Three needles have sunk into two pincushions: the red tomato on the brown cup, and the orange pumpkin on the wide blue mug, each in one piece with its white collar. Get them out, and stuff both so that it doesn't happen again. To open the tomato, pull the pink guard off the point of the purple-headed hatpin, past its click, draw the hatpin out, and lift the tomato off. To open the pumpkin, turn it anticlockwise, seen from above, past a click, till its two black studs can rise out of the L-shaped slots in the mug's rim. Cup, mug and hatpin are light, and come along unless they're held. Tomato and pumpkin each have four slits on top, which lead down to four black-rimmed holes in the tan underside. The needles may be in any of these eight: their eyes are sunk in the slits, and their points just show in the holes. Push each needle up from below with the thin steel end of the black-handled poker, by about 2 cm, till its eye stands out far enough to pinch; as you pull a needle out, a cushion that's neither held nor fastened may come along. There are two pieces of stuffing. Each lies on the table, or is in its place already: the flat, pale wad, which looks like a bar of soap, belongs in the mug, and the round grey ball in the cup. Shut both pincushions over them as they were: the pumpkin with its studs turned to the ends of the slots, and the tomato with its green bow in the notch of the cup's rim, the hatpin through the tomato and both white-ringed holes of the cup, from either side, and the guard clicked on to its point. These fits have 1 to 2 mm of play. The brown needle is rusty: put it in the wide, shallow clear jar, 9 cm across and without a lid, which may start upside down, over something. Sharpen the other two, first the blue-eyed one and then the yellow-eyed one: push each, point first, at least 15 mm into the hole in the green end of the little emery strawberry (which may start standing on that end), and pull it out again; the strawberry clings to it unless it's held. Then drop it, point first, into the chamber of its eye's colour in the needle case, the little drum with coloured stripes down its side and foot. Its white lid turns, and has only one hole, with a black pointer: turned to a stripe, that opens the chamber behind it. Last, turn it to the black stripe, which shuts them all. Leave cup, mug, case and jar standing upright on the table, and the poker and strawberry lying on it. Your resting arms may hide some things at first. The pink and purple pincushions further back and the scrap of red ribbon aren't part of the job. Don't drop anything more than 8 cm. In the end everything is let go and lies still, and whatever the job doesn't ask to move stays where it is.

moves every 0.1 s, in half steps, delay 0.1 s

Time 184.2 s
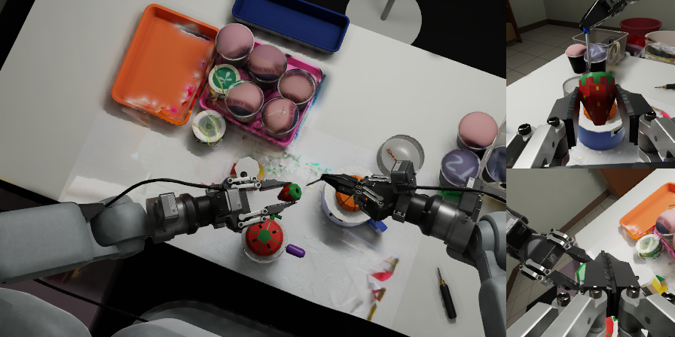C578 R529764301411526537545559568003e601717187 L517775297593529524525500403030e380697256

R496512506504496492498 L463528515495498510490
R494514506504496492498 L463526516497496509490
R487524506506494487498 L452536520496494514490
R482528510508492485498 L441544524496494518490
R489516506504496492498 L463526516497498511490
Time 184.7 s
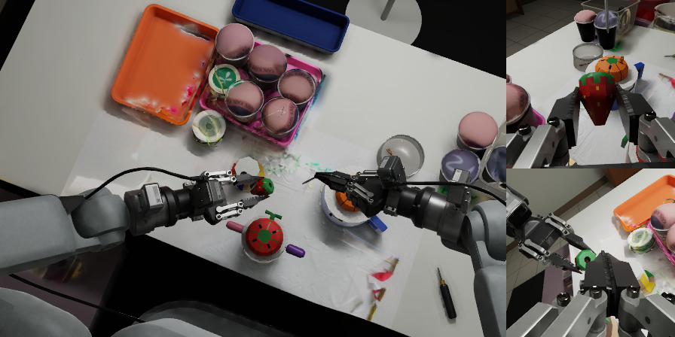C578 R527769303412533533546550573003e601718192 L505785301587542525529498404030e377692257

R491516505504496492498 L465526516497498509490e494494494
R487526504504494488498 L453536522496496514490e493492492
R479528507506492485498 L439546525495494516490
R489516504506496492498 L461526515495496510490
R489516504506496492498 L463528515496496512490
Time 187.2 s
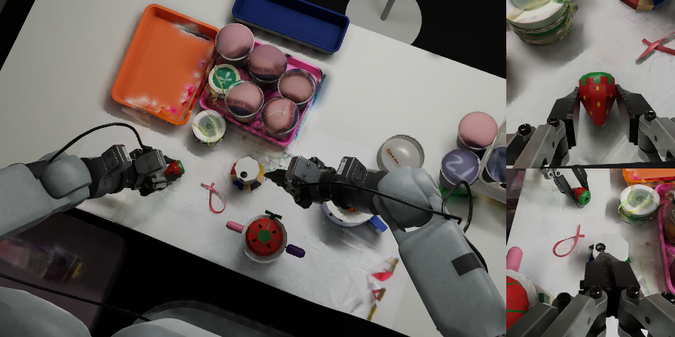C578 R506798308430567525538505592003e593722209 L460827317552582523541500409030e379694259

R494514502502498493498 L501506502
R492510503503498495498 L501506502
R494512502503498495498 L501506502
R496510499503498495498 L500506500
R500506500
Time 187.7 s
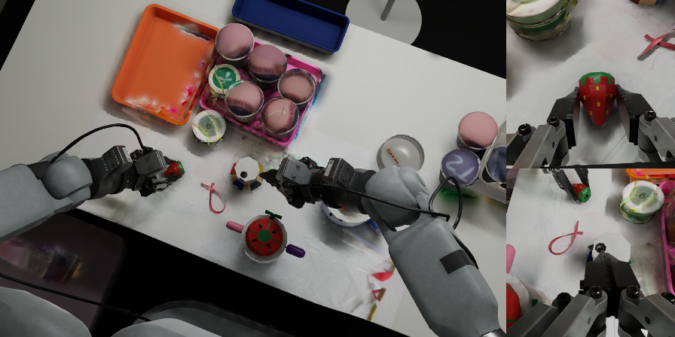C578 R504801308433570525536501593003e592722211 L460828317552582523541500409030e380695259

hold
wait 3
L500502500500500500522
L500500500500500500522
L499500498500498500519
L500498500500498500506
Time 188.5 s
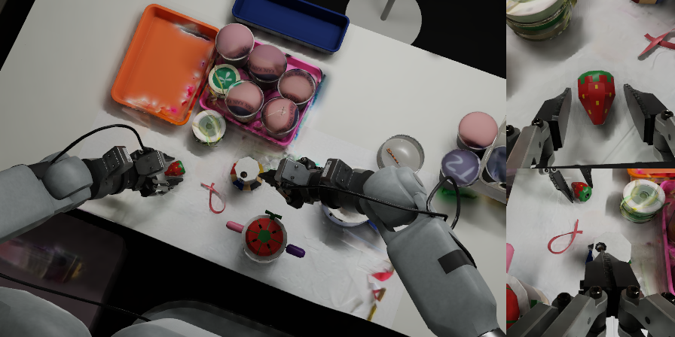C578 R504802308434571525536500593003e591723211 L460829317552582524541500409048e380696259

hold
hold
hold
R481500506
R462500513
R448500515
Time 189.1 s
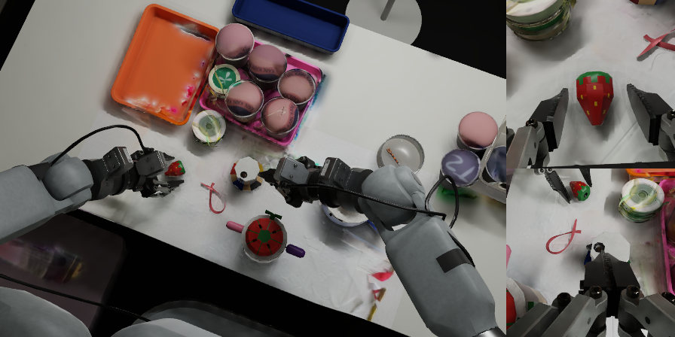C578 R502802309434571525536500593003e591723212 L461829316552582524541500409051e380695258

R452504514
R473512507 L496474493501500497500
R488518502 L491448486502500493500
R499518498 L517448475506498485517
R497514497 L547462465509496482517
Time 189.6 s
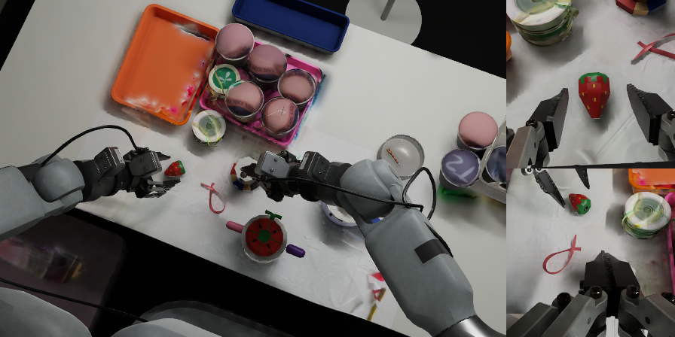C578 R495804312434571525536500593003e586725216 L459823316554581525542500409051e377691258

R495512497 L562470452508496479512
R495508497 L538482468504498486500
R495512497 L541496478504498488500
R496516499 L560496484509496484500
R495520497 L570500475508496480500
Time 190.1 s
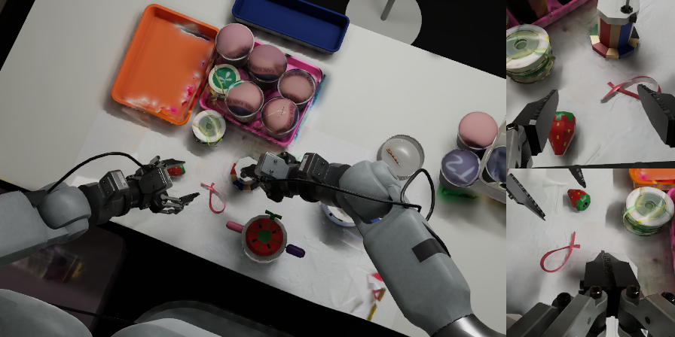C578 R495807312434571525536500593003e584725216 L472816310565569534545501411068e376692253

R497514497 L544504481504498488500
R497512497 L532512494504498492500
R495510497 L531512504505498490500e523538480
R495510497 L531514504505498490500e525538481
R495510497 L521512508504498492500
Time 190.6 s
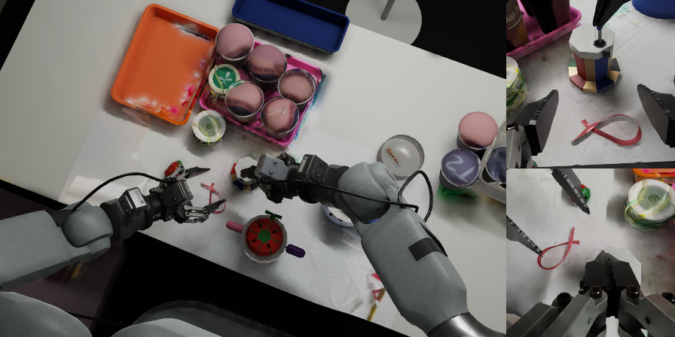C578 R495810312434571525536500593003e583726217 L484817307571559538547500412068e381702249

R495508497 L518510504503498495500
R497506497 L518508504503500495500
R496504499 L516506503
R496504499e505496509 L513506502503500497500
R495504497e505494509 L515506501
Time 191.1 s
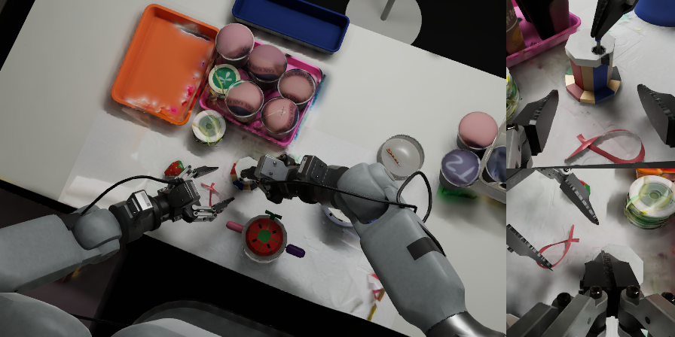C578 R495811312434571525536500593003e583726217 L488819309573555541548500413068e385707248

R499504498 L515508501501500496500
R499504498 L511504503
L504502501
R496498499
R496498499
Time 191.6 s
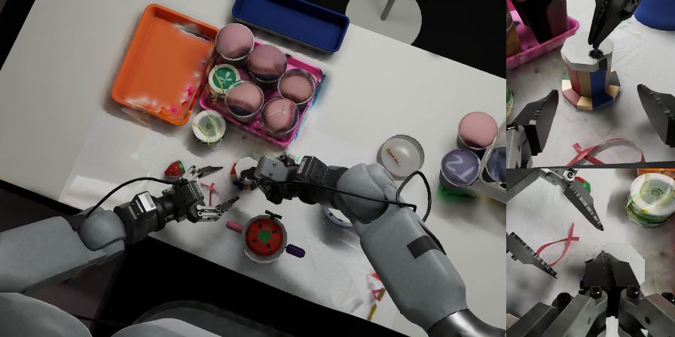C578 R495812312434571525536500593003e583725218 L490820309574553541549500413068e387709247

R496498499
R496498499
R496498499
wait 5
R500500500500500500515
R500500500500500500515
R500500500500500500512
hold
hold
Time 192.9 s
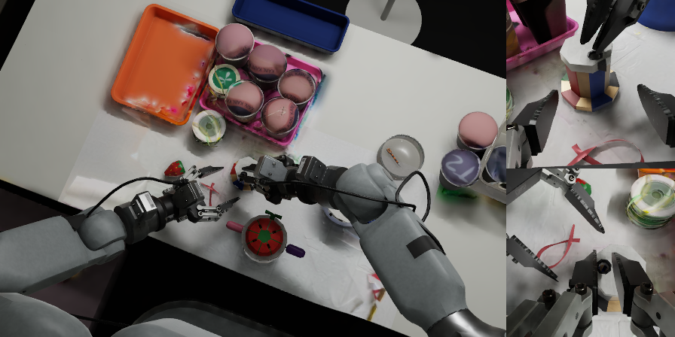C578 R495812312434571525536500593017e583725218 L490820309575553541548500413068e387709247

hold
hold
R509484495497504499500
R518466492497510497500
R520470496496522495540
R511480496496532493540
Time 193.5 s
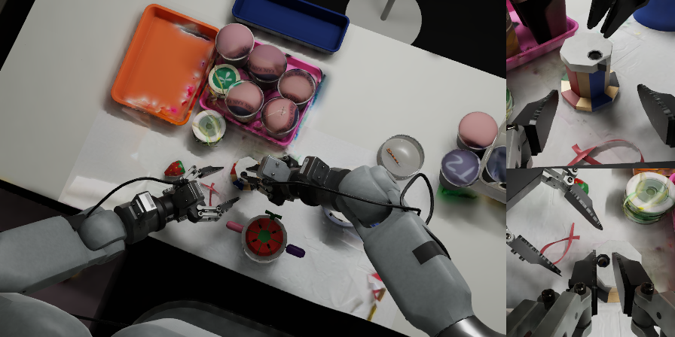C578 R497809311436572526539501592017e585725216 L490820309575553541548500413068e387709247

R503486489494536494540
R503486491493536492523
R506486492493536492512
R502484493494536494500
R504490492494536494500
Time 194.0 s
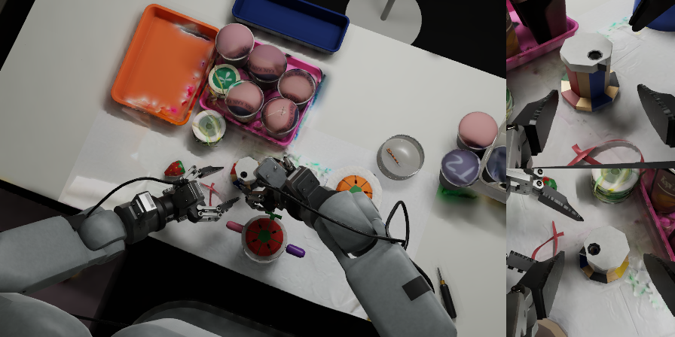C578 R501806310456580541569501572069e582728203 L490820309575553541548500413068e387709247

R504494494493536492500
R515504493496518489500e568456570
R506504492497504492500e531478536
R505504496
hold
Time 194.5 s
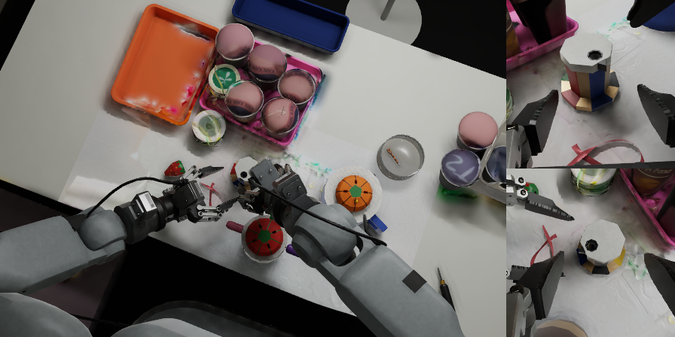C578 R501805309467583545582501558070e589724210 L490820309575553541548500413068e388709247

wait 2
R494518508 L512512511
R489530516 L520520521
R492528515 L518518522
R496524514e503490533 L512516517
R496522512e506488536 L514516510
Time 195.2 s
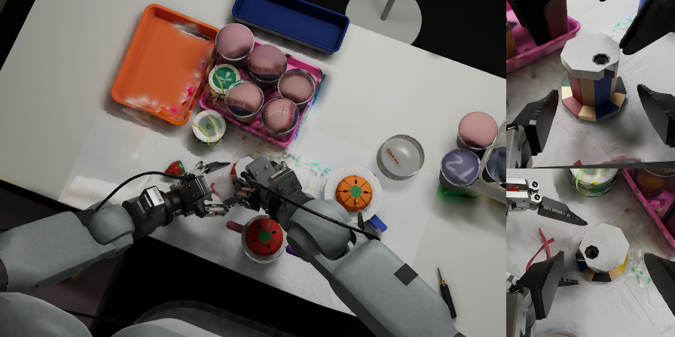C578 R499810312467583545582501557070e587725213 L493823312575552541549499413068e391712248

R496520512 L515512508
R496516508 L511510507
R496514508 L509510508
R498512507e507488527 L508510506
R496512508e509484533 L508508506
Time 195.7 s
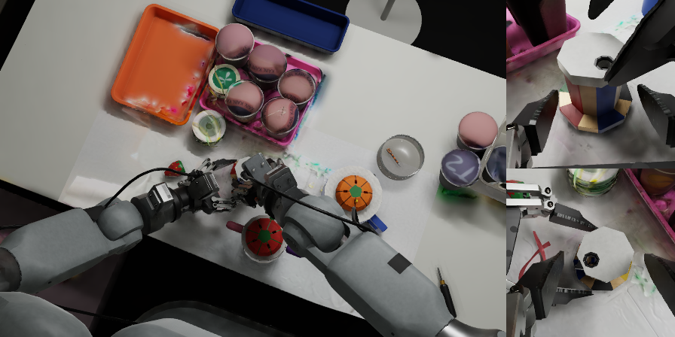C578 R498814314468583545582501557070e586724218 L496825314575552541549499413068e395715249

R499512509 L508508506
R499508504 L506506504
R501504502500500500460 L501504502501500502460
R501500502500500500460e505494509 L497502499501500502460
R501500502502500499460e505494509 L500500500502500499460
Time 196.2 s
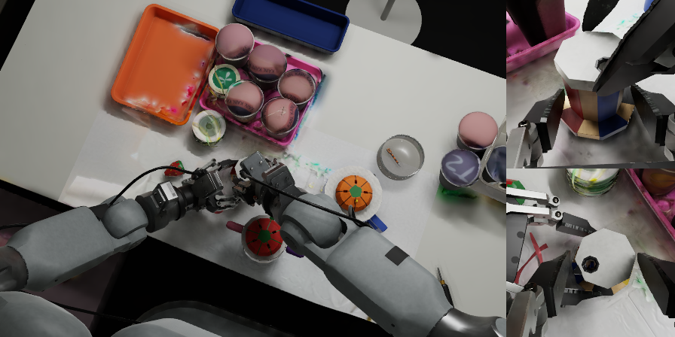C578 R497816315468583545582501557055e587722222 L498827315574553541549500413052e397717250

R500500500502500499460 L501500497500500500460
R500500500500500500460 L501500497500500500460
R500500500500500500460 L501500497500500500460
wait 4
R500500500500484500490 L501500497500508500490
R500500500500470500490 L501500497500514500490
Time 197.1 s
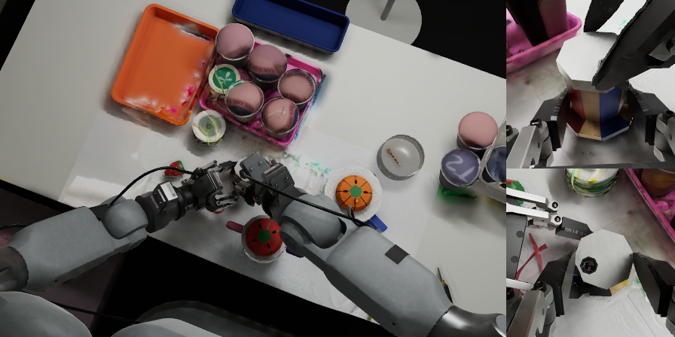C578 R497816315467583545581500559052e588720224 L498827315575552541548500412047e397716250

R501500502500464500490 L501500497500518500490
R501500502500464500490 L501500497500520500490
R501500502500464500490 L502500499500520500490
R503500501500466500490e510456556 L502500499500518500490
R501500502500466500490e504460556 L500500500500518500490
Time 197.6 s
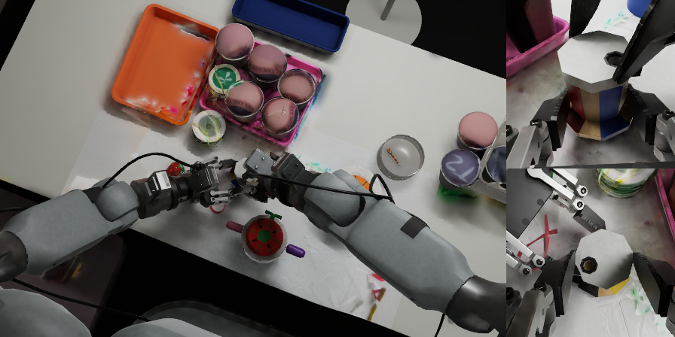C578 R497816314454583532558501581052e592712235 L498827315580552529534500406047e398716255

R501500502501464497490 L500500500500518500490
R501500504501464497490 L501500502500518500490
R501500504502464499490 L501500504500518500490
R504500505502464499490 L501500504501518502490
R502500506502466499490 L502500506501518502490
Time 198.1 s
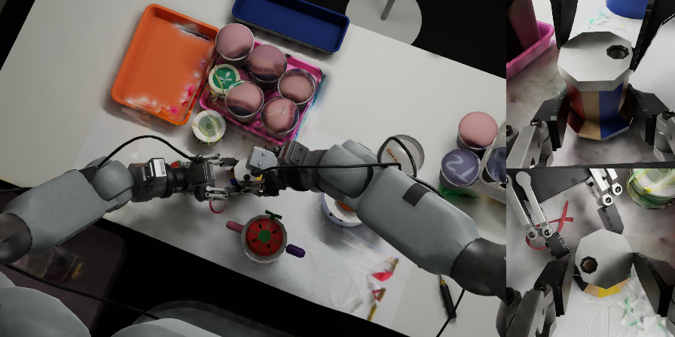C578 R497816313446583516529501596052e591704247 L498827314584552515518500402047e400716260

R502500506500466500490 L502500506500518500490e521508514
R502500506500464500490 L500500506500516500490e523510513
R503500508501480497490e478500516 L503500508500508500490
R503500508e493506498 L501500508
R499500504
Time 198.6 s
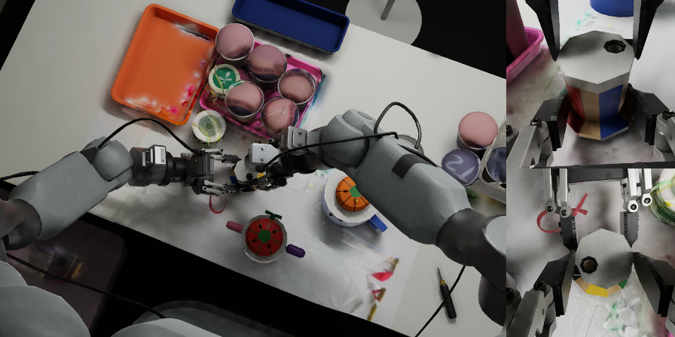C578 R497816313445583502504500600052e585701255 L498827314585552505505500400047e404717264

hold
hold
R501500502501500502514
R501500502501500502514
R501500502500500500512
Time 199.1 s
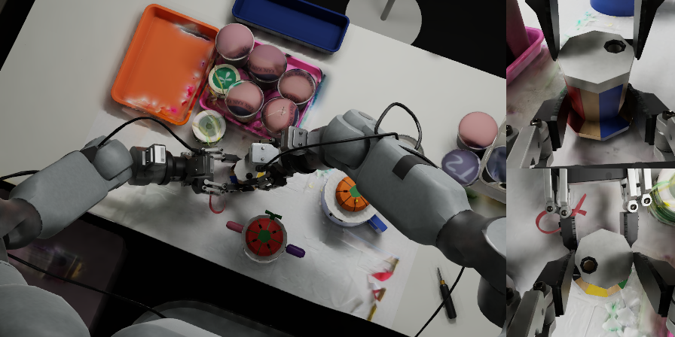C578 R497816314444583502504500600052e585701254 L498827314585552504505500400047e404717264

hold
hold
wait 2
R501498502500514500500 L501500502500486500490
R501498502500528500500 L501500502500472500490
R496492493499528503500 L501500489499472498490
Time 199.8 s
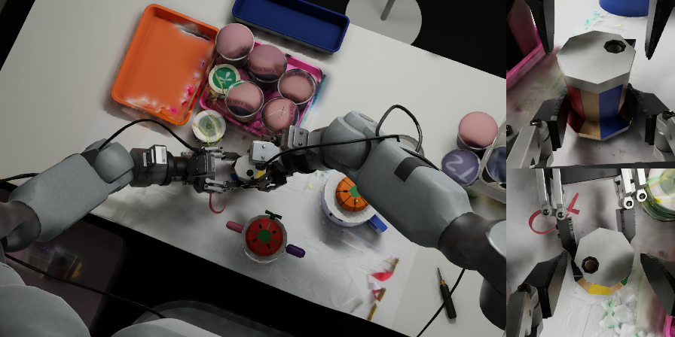C578 R498816315445583507511500599064e586702253 L498827316584553511513500401047e403717262

R491486491499524503500 L501498489499476498490
R492484494501518502500 L499500492500482500490
R494484494501518502500 L499500492500482500490
R494484496499522503500 L498500494500480500490
R494486494499520503500e512518466 L498500494498482501490
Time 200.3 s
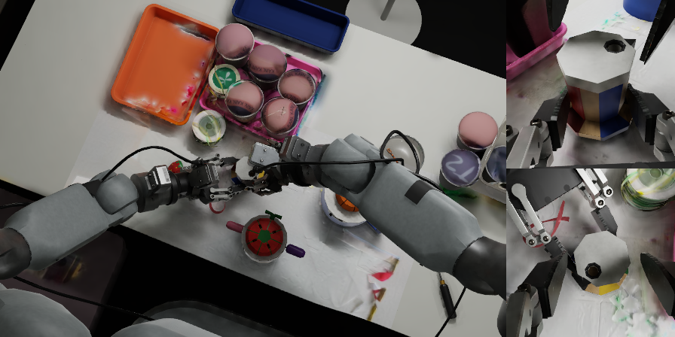C578 R498814315448583518532500595064e592704245 L498827315581552528533500406047e399717254

R492492496501522502500e508524461 L500500494498478501490
R495496497501528502500 L499500496500472500490e496510451
R493498492499518503500 L501500491499482498490e500508462
R493498492 L501500491
hold
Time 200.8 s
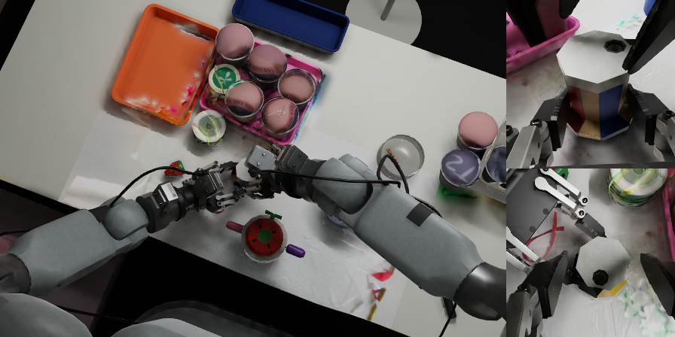C578 R497812314451583527548500588064e594709238 L498827315575552541549500413047e398718246

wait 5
R502506499
R502512499
R501512497
R499512496
R499516496
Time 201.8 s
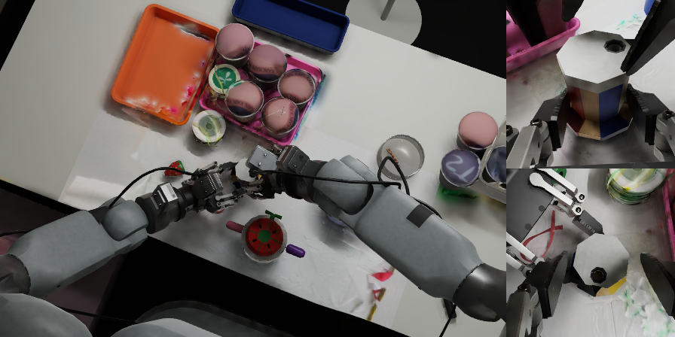C578 R498814314451583527549500587064e594709237 L498827315574552542549500413047e397718246

R499514498
R499508496500498500460
R499504498500498500460
R499502498500498500460
R500502500499500498460
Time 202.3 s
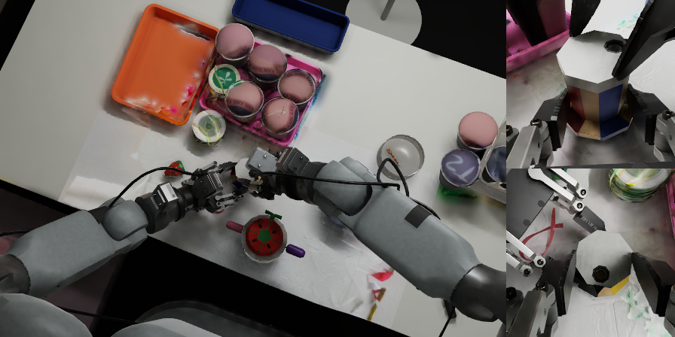C578 R497815314451583527549500587050e593710238 L498827315574552542549500413047e397718246

R500504500499500498460
R500502500500500500460
R501502497500482500490 L502500499500516500490
R501502497500466500490 L501500497500530500490
R503504501501462497490 L501500502501534502490
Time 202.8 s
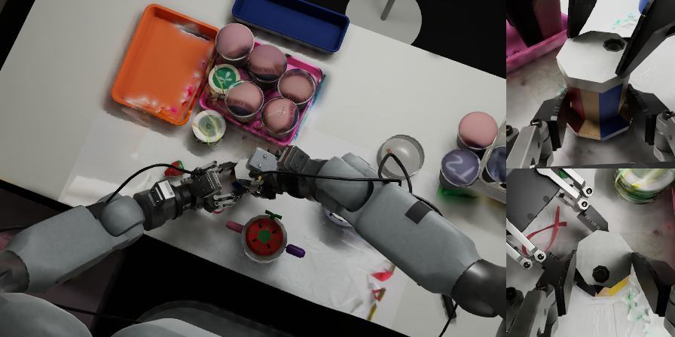C578 R497815314448583523541501591050e592708240 L498827314577552536543499410047e398718248

R503504503501462497490 L501500504501534502490
R503504503501462497490 L502500506500536500490
R506504504501462497490 L502500506502536499490
R506504504501478497490 L503500508502520499490
R508504506501494497490 L505500509
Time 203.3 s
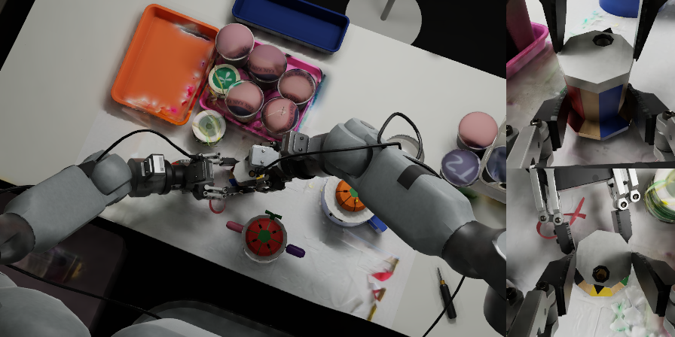C578 R497815313444583505510500600050e587703251 L498827314585552512514500401047e401717259

R504504499
R504504499
R504504499
R504502499
R504502499
R504504499
R501504497
R501502497
R501502497
R501504497
R501504497
R501502497500500500522 L500500500500500500515
R501502497500500500522 L500500500500500500515
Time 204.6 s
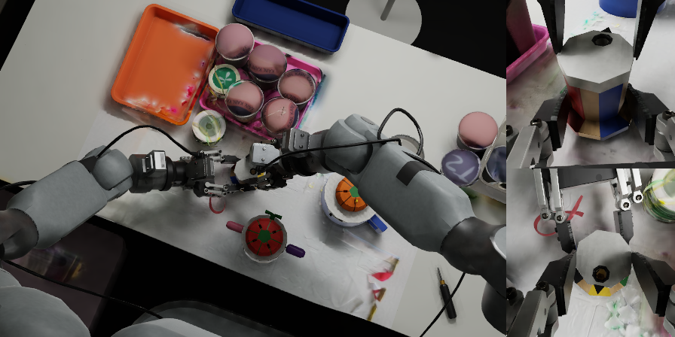C578 R497815314444583505509500600050e587702252 L498827314585552511512500401047e402717260

R501502497500498500519 L500500500500500500513
R500502500500498500506
hold
hold
hold
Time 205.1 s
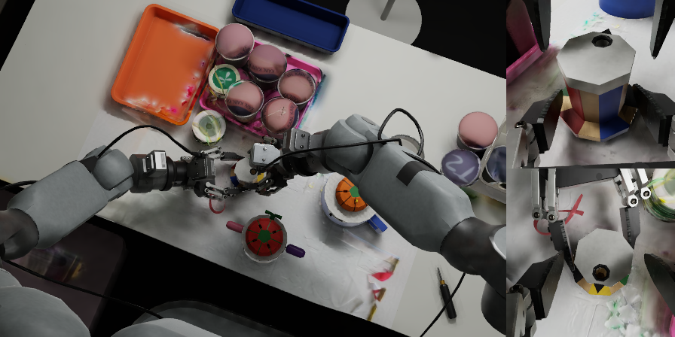C578 R497816314444583505508500600070e587702252 L498827314585552511512500401060e402717260

R517478494 L482484497501498502500
R535454492 L467468496499498504500
R554452492501500504460 L461470496498496507495
R555460488501498508460 L465476497498494507495
R564470483500498506461 L466480492497492509500
R542478492501498504480 L475488496498494507500
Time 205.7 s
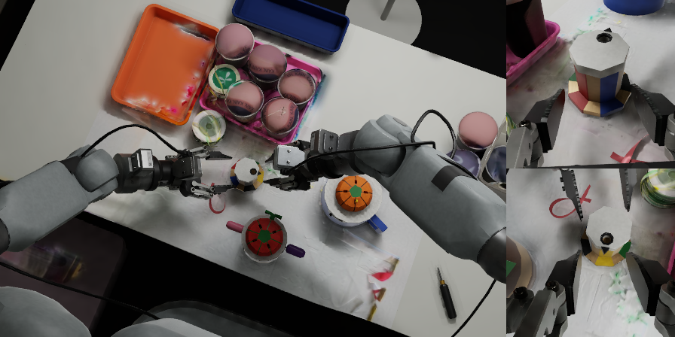C578 R509808311442581504507501600035e598697247 L489822314581557513517499401057e393710258

R542478492501498504491e530494471 L478486497499496504500
R552476485500498506500e537494465 L470488497496494508500
R571480485500500506500 L460488499497492511500
R545486489 L476488497500494506500
R544484492501500504500 L475490496497496505500
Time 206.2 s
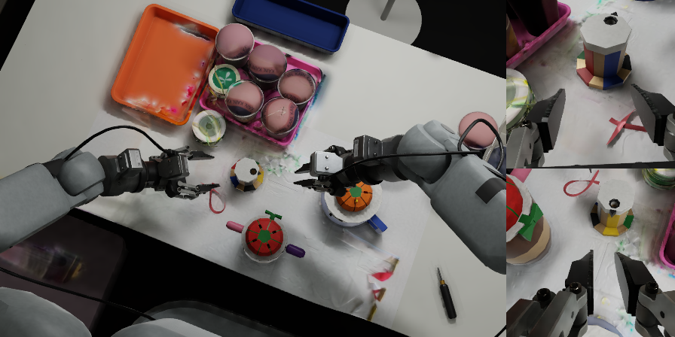C578 R523803307439579503505501600021e607694240 L481819314575564517522499403056e385703257

R553478487501498508500 L465492497497494509500
R575482484500500506500 L458490501497492511500
R552488493 L475490496498496507500
R548488492501500504500 L465492497499494509500
R555482488500498506500 L448492501496490514500e474468485
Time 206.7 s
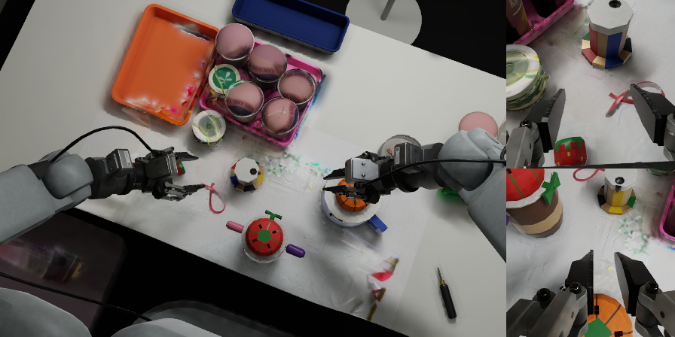C578 R535799303435576502504500600021e613691234 L473818313569570519528498404056e380697256

R573486486499500504500e520498466 L441492499496490514500e472464486
R552490493e514502472 L462490500499492509500
R540496493501502504500 L470500497497494509500
R534498489 L473502501497494509500
R539500489501500502500 L473502503498494507500
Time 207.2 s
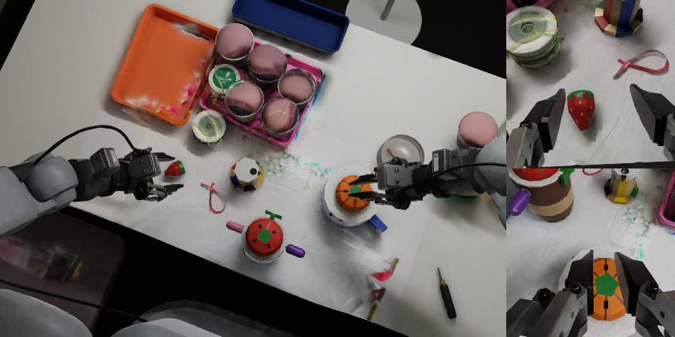C578 R548796300432573502503500600021e616690229 L462817313560577521535499406056e375690254

R529498492 L479502501499494504500
R524498496499500503500 L481504500499496504500
R520498496 L485502501499498504500
R516500499501502502500 L487500504499498504500
R514498497 L491500503499496504500
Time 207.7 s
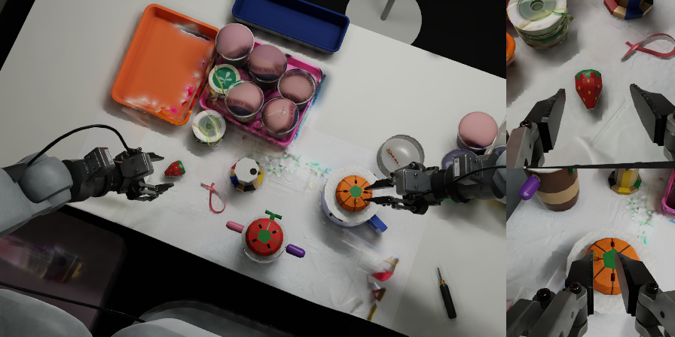C578 R554796298430572501502501600021e618689227 L457818313555580522538499408056e374688254

R516500497 L488500502
R516498497501500502500 L489500499499498503500
R512498498 L490502501
R508500499
hold
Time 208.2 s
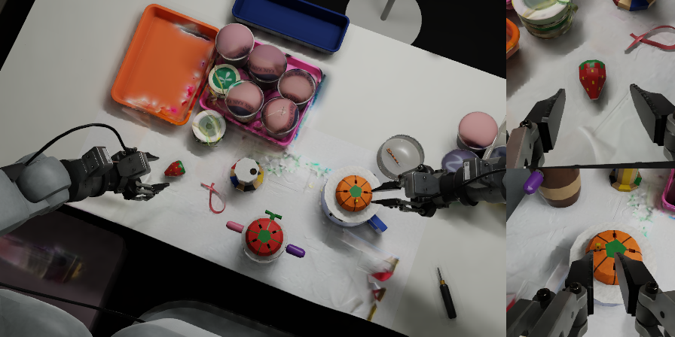C578 R557796297430571501502500600021e618689226 L454818313553582523540499408056e374687254

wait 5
R489514497500504500500 L512516504
R479526494 L520528510
R479526488498504501500 L521526508
R481520494 L513522508500498500500
R484518497 L513520506
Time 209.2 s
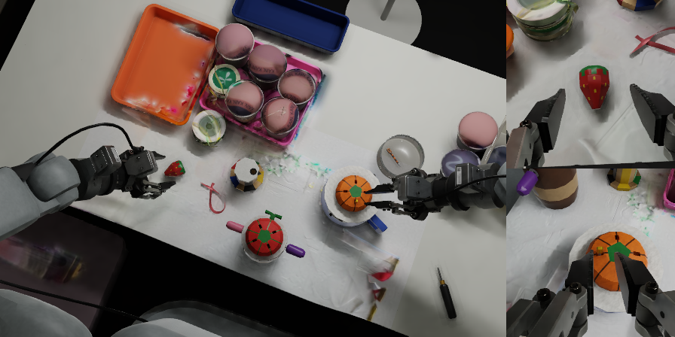C578 R554800297429571504505500600021e617691225 L457823315553582523541500409056e376692254

R485516499 L512518504
R489516497 L510514505
R491514497 L509514503
R491512497 L509512501
R491512499 L509512501
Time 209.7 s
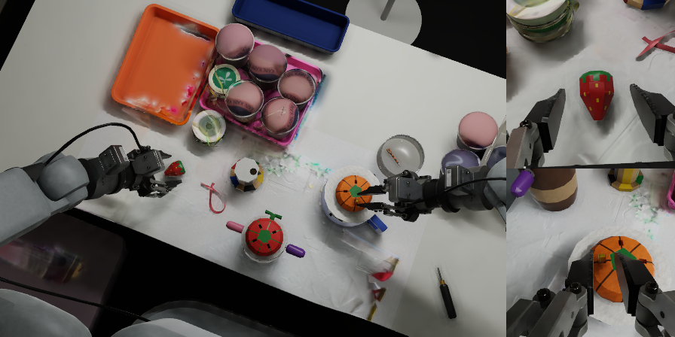C578 R551802296429570504506500600021e616693226 L460827316553582524541500409056e379696254

R489514499 L509512503
R493510498 L507508502
R499506496499500498479 L502504499501500502460
R501504497499500498479 L501502497501500502460
R499504498500498500489 L503500497500500500460
